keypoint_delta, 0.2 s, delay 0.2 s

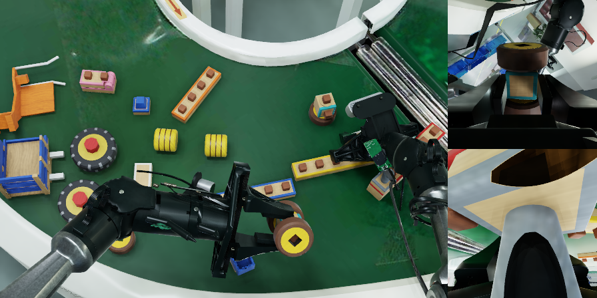R 246 1001 511, -23 77 59, -94 -1 -35, 30. L 86 786 256, 97 25 -4, 20 -67 72, 32. Camera 1019, 0 90 43, 100 0 0

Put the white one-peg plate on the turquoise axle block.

R501497501473497493530498515 L500500500493521478506479523
